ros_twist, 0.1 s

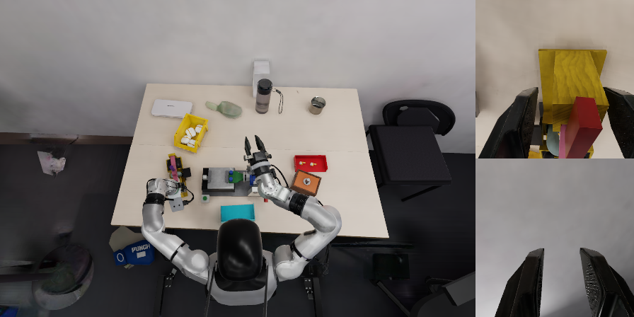R 380 -48 383, 97 23 5, -23 96 13, 29. L 315 266 47, 16 3 -99, -21 98 -1, 52. Camera 2 0 1058, 41 0 -91, -4 -100 -2

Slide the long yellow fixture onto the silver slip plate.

right_twist: {linear: {x: 0.000, y: 0.000, z: 0.000}, angular: {x: 0.00, y: 0.00, z: 0.00}}
right_gripper: {position: 0.030}
left_twist: {linear: {x: 0.005, y: 0.003, z: -0.026}, angular: {x: 0.00, y: 0.00, z: 0.00}}
left_gripper: {position: 0.053}
